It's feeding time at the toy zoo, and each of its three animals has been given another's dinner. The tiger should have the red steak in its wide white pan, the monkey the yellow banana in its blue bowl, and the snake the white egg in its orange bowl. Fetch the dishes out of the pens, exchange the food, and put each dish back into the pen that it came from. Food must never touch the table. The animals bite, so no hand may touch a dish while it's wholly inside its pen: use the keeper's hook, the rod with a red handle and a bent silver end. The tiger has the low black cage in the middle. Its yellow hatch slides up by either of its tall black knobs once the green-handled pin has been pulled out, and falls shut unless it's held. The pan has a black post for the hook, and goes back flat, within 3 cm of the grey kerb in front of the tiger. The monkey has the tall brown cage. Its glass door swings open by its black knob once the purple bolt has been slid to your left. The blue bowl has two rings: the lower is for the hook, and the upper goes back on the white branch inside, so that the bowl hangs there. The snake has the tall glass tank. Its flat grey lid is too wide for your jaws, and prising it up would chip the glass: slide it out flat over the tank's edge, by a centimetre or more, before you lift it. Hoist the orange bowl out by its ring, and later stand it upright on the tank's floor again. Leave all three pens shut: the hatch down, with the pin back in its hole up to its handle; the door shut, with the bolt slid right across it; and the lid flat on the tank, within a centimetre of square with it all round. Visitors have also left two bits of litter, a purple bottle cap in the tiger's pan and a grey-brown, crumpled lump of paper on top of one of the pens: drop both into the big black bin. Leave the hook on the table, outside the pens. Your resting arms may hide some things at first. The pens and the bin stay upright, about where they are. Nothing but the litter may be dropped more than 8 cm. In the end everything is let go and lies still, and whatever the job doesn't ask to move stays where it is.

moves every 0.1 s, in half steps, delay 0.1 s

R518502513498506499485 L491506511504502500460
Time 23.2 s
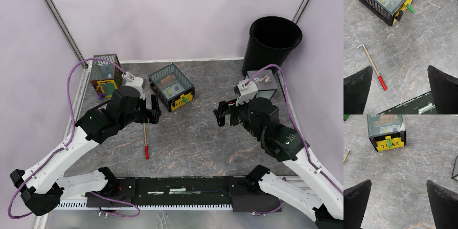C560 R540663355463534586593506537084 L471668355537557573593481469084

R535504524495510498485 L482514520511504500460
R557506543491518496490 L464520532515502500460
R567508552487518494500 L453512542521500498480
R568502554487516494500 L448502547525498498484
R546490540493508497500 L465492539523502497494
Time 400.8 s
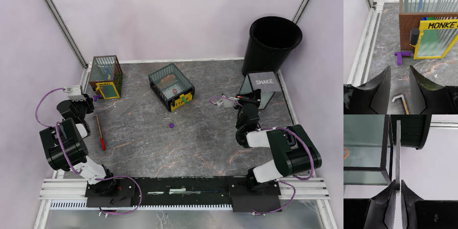C560 R585688390530500595499400501006 L387708399495520598600501505026

L501504498
L499498502
L497496501
hold
hold
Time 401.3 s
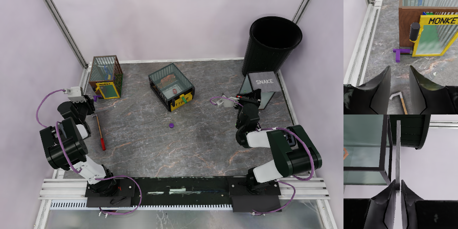C560 R585688390530500595499400500006 L387709398495521598600499505026

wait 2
R499504502497500501495 L504510506493496501500
R499508502 L510520513488494501500
R501516503494500499495 L526530529484494502500
R500524504492500499495 L544538544480496500500
R500526504492500499495 L557542554479500502500
R499528506490500498495 L558538557482500501500
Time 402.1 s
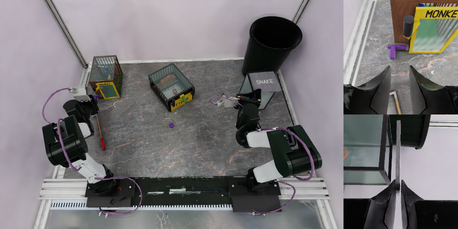C560 R585688390531500595499400501006 L393715402495529596600499506026

R498524505492500499495 L546524558490498502500
R498518504494500499495 L538510563498498504500
R498516504494500499525 L530502566505496504500
R498516504494500499525 L524494568507496503500
R498516504494500499522 L522488564510498502500
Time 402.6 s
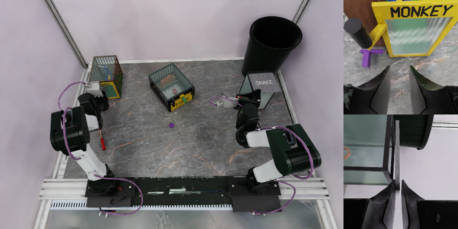C560 R585689390531501595498400502028 L402723410496535594600500504026

R498516504494500499500 L515484559510498502500
R498514504 L509482552508498501500
R499510502 L508486545504500502500
R499510487494504499500 L508488541
R498512471494506499500 L510492537499500502500
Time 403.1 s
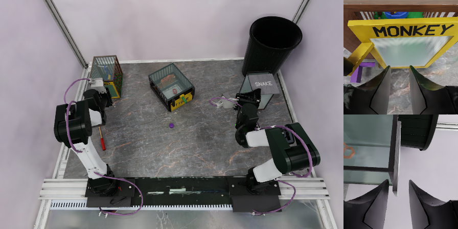C560 R585691391531503595498400504029 L403724416496534594600500505026

R494514445487508499500 L510498531
R488512424486506498500 L512498527
R484478427493506506540 L510496517500502500500
R486452439498506514540 L510494511
R491452457499508517529 L509490509
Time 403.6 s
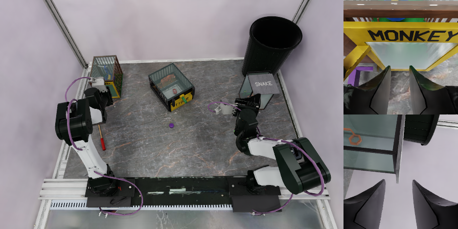C560 R582689380532507595498400508068 L403726418495536593600500505026

R502466472494510528500 L510488498
R509480484492512538500 L511484485
R511494494485510548500 L510482463505506502500
R510500498486508555500 L510476443505508502500
R513502501485508559500 L498464440506510505500
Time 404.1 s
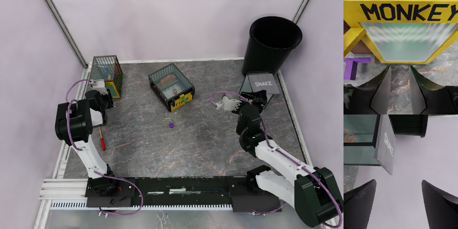C560 R582681378534515593520402508069 L404730412497539592600499504026

R511508500484508561500 L481458445508510506500
R509510500482508560500 L458462453504510506500
R504510500482508560500 L448476455498510504500
R503510499483508558500 L442466474501510503500
R500512500483508554500 L441460489505508504500
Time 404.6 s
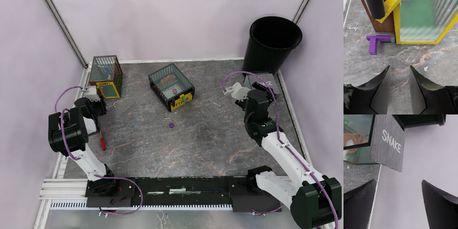C560 R586679379534531589548413512069 L395725403496537593600499505026

R499514497486506546500 L453454501506508505500
R499508497487506549500 L464458508506508505500
R501500498488506552500 L469462510507506503500
R501492503488508556500 L482466512507506503500
R498488504489508559500 L491470511505506504500
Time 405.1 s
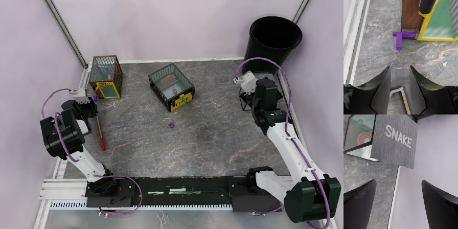C560 R589680379528548583573433514069 L385724400495537593600497506026

R495494502486508560500 L500472515505506504500
R494496499486508561500 L502472516505506504500
R494494499486508561500 L500470515506506505500
R492492499486508561500 L500470515506506505500
R492492499486508560500 L500472515505506504500
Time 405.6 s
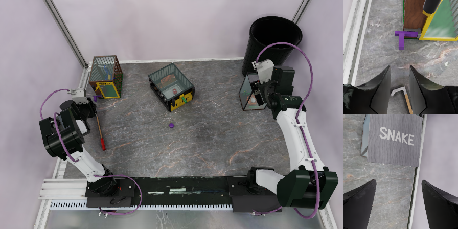C560 R593678381517562577592461511069 L385723400496537593600497505026

R490490498486508560500 L500478509505504504500
R494492499489506554500 L500486504
R495490498492506547500 L503496499
R494490499494504539500
R489490500496502529500 L501504498
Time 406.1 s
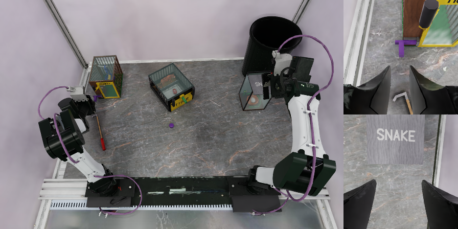C560 R596678381505570571599489504069 L385720402497534594600499503026

R490492502497500521500 L501504498
R494496504500498515500 L501504498
R500498504501498512500 L501504498
R502496505502498510500 L501504498
R498492505504498506500 L501504498
